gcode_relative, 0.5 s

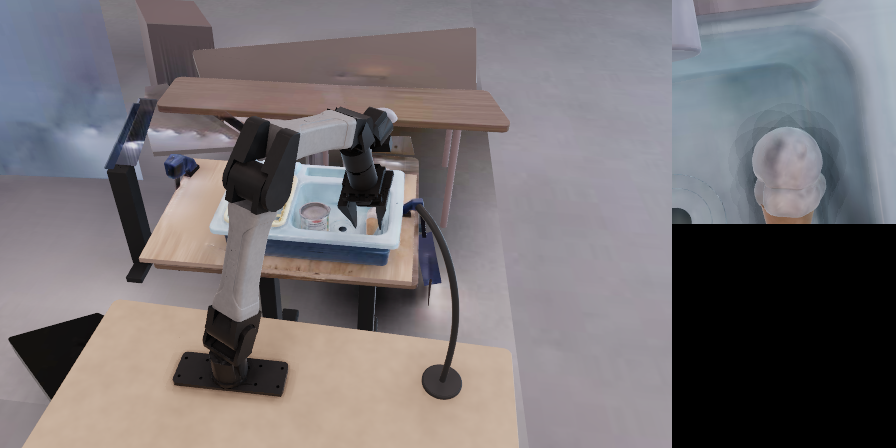R 344 -213 72, 26 -19 -95, -14 -98 15, 51. Camera -636 -273 864, 77 10 -63, 13 -99 0

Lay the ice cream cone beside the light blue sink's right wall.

G91 G1 X-6.7 Y2.5 Z26.0 A-0.1 B-0.4 C0.0 S61.6
